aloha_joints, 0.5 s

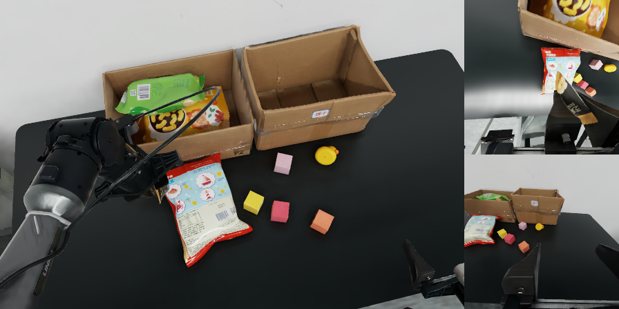R joints 1 0 1 2 25 -6, 172 -290 195, 93 4 -38, 6 -100 5, 100. L joints -12 100 -79 -12 66 -23, 346 167 205, 9 -21 -97, 21 -95 22, 25. Camera 90 75 800, 44 -8 -89, -17 -99 0
[-0.211, 1.752, -1.383, -0.201, 1.151, -0.405, 0.25, 0.016, -0.002, 0.021, 0.040, 0.437, -0.109, 1.00]

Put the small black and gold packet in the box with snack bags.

[-0.149, 2.056, -1.897, -0.175, 1.136, -1.178, 0.20, 0.016, -0.002, 0.021, 0.040, 0.437, -0.109, 1.00]
